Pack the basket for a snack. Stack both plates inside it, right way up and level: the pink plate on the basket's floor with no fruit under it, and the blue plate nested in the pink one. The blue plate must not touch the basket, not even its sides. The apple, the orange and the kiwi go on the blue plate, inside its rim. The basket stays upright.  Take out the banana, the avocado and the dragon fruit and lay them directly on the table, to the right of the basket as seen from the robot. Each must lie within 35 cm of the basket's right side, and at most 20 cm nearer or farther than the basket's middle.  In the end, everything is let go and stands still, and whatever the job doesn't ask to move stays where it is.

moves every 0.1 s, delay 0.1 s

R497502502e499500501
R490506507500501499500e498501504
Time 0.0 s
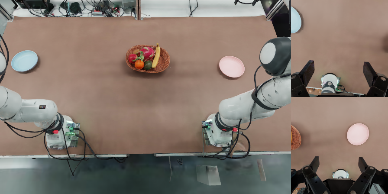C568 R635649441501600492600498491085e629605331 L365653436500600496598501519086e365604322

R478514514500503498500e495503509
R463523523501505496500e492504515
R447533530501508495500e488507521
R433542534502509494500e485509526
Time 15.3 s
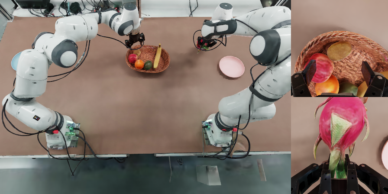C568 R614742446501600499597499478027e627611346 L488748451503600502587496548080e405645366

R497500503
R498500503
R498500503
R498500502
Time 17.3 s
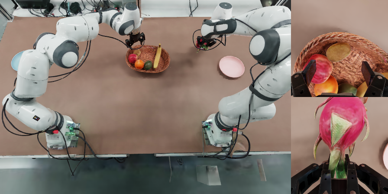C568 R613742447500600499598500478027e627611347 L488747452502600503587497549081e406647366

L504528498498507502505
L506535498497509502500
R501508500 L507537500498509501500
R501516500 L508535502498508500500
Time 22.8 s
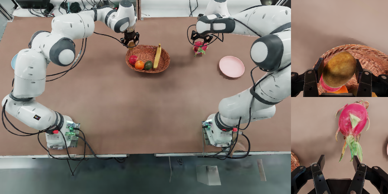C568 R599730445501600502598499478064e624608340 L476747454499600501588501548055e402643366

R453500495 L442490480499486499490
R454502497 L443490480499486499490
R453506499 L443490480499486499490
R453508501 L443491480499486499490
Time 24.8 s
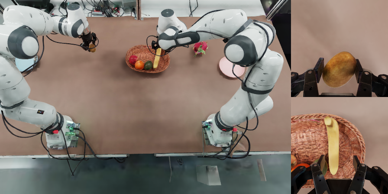C568 R533745435501600501597500478064e605621356 L402750450498600499551502586055e375618354

R491504509 L450492481501486498490
R495498509 L451493480501486498490
R496496508 L451492480501486498490
R497497507 L452492481501486498490
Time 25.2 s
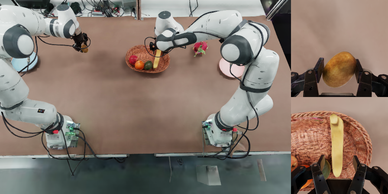C568 R530747436500600500597500478064e603624359 L387750449498600499542502591055e372616352

R498498505 L452492481501486498490
R499500503 L453492481501486497490
L454493481501486497490
L454493481501487497490
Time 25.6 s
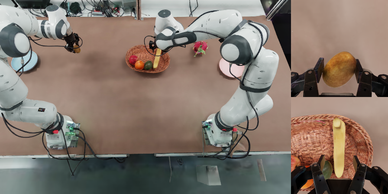C568 R529746437500600501597501477064e603624359 L372751448498600499531502595055e368616351

L454493481501487498490
L455493481501488498490
L455493481502488498490
L456493482502488497490
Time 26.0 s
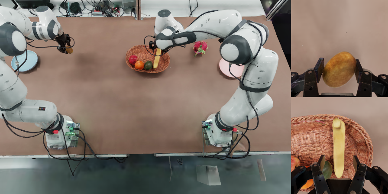C568 R530747437500600501597500477064e603625359 L357751447497600498520502598055e364615351

L456493482502488497490
L456493482501488497490
L456494483501488497490
L457494484502488497490
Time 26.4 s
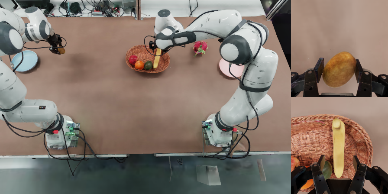C568 R530747437500600500597500477064e602625359 L342751445497600499509502600055e361615351

L457495485502488497490
L457496487501488498490
L457497488501488498490
L456498491501488498490
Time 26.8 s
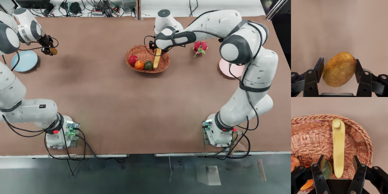C568 R530747437500600500597500477064e602625359 L328751443498600499498501600055e357615350

L456499492501488497490
L455501493501488497490
L455502493501488497490
L455502493500488497490
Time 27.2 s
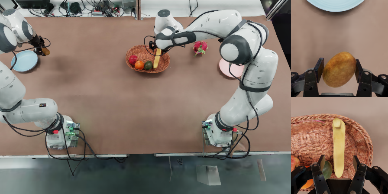C568 R529747437500600500597500477064e602625359 L314751441497600500488500599055e354616351

L456502493500488497490
L456501493500488497490
L456501494500488497490
L456501494500489497490
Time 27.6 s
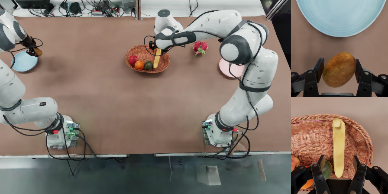C568 R530747437500600500597500477064e602625359 L299752440497600500477500597055e350619354

L470500495500492497490
L473501495500492497490
L476501495501492497490
L476501495501492497490
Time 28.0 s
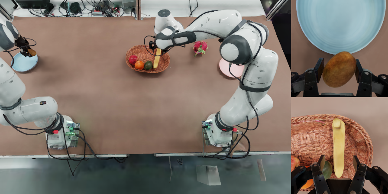C568 R530747437500600500597500477064e603625360 L288752440497600499470500595055e346622356

L482500494501493497490
L486503494500494497490
L490506494500495497490
L492507495500495497490
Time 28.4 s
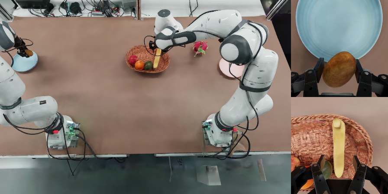C568 R530747437500600500597500477064e603625360 L282753439497600499466500594055e344624358

L492507495501496497490
L492506495501496497490
L492505494501496497490
L492504495501496497490
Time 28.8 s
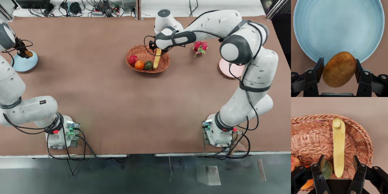C568 R530747437500600500597500477064e603625360 L280756439498600499464500593055e343626359

L493504495501496497490
L495502495502497497490
L498500495502497497490
L499498495502497498490
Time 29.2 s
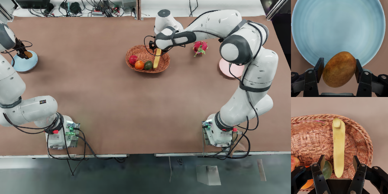C568 R530747437500600500597500477064e603625360 L278758439498600498463501593055e342627360

L500497496502497498490
L500497496502497498490
L500497496502497498490
L500497496502497498490
L500497496502497498490
L499497496
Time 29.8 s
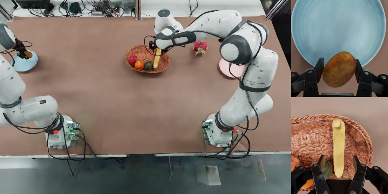C568 R530747437500600500597500477064e603625360 L278758439499600499462501592055e341627360

L500497496
L501497496
L503497497
L503497498
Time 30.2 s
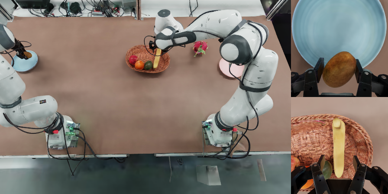C568 R530747437500600500597500477064e602625360 L277758438499600499460500592055e341627360

L503497498
R499510499 L503497498
R499519499500501500500 L503497498
R499528499 L503497498
R498533500 L503497498
R497535502 L503507497
R498534502 L503515497
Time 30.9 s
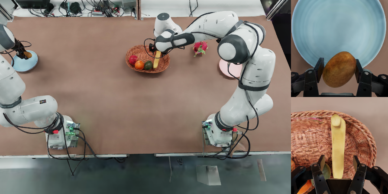C568 R530754436501600498598499478064e602628362 L277758439499600500460500592055e341627360

R498524503502503500500 L503516497
R498517503502503500500 L503520498
R497511503502503500500 L501522500
R496507504503503500500 L500523501
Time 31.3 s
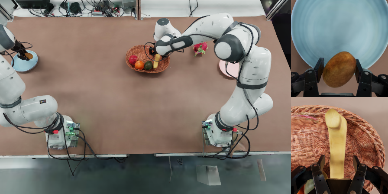C568 R530762436500600497598499479064e601631365 L278761438500600500460500592055e341628361

R496506504503503500500 L499522502
R496507504503504500500 L499520502
R497508504502504500500 L499518502
R497508504502504500500 L499515503
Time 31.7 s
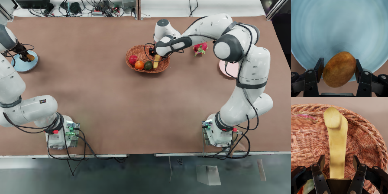C568 R530764436500600498598499479064e600632366 L278765437500600500460500592055e340630362

R497509504503503500500 L499514503
R496509505503503500500 L499515503
R496508504503503500500 L498514503
R496506504502504500460 L498512503499501500531
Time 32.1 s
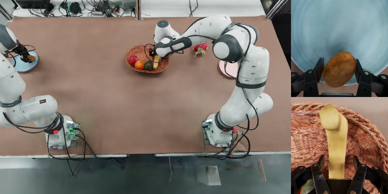C568 R530766436500600498598499479064e600633367 L279768437500600500460500592055e340631363

R496503504502504500460 L498510503499501500531
R496501505503504500460 L498508504500500500531
R496500505503503500460 L498507505500500500522
R496501505503503500466 L498507505500500500510
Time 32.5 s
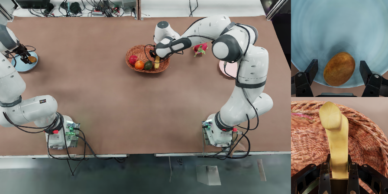C568 R530767436500600497598499479034e600634367 L279769437500600500460500592080e339631363

R496501505503503500467 L498507504
R496501504503503500467 L498507504
R496501504503503500467 L498507504
R497501504502503500490 L498507505
R497501504502504500490 L498507505
R497501504502504500490 L498506505
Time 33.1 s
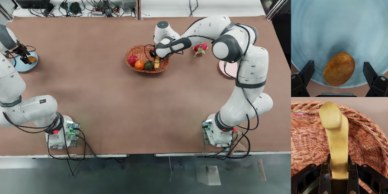C568 R530767436500600498598500479033e600634367 L279769437500600500460500592085e339631363

R497501504502504500490 L498505504
R497501504502503500490 L498505504
R497501504502503500490 L498505504
R497501504502503500490 L498505504
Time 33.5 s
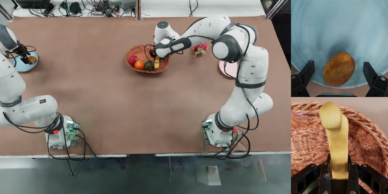C568 R530767436500600498598499478033e600634367 L279769437500600500460500592085e339631363

R497500504502503500490 L498505504
R497500504502502500490 L498505504
R497500504502502500490 L498505504
R497500504 L498504503
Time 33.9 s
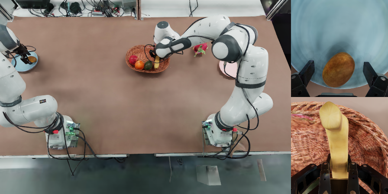C568 R530767436500600498598499478033e599634367 L279770437500600500461500592085e339632364

R497500504 L498502502
R497500504
R497500504
R497500503
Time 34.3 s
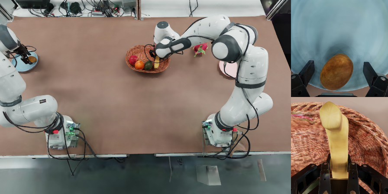C568 R530767436500600498597500477033e599634367 L278771438500600500461500592085e339633365

R498501502
hold
hold
hold
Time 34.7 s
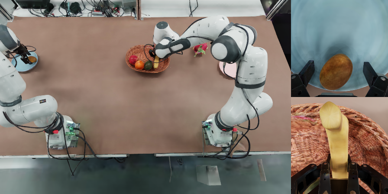C568 R529767437500600500597500476033e598634367 L278770438500600500461500592085e339633364

hold
R501494500 L501487500
R501487500 L501474500
R501474500 L506461499
R502462499 L512451495
R504451496 L526455492498501500500
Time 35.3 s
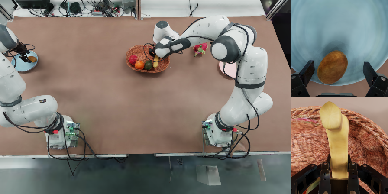C568 R528765439500600501597501476033e599633366 L278766440500600501461499592085e339631363

R507444492 L538464488498502501500
R517447492497500496490 L548477484497503501500
R527454492495499493490 L553486480496503502500
R538469495494499491490 L553490479496503503500
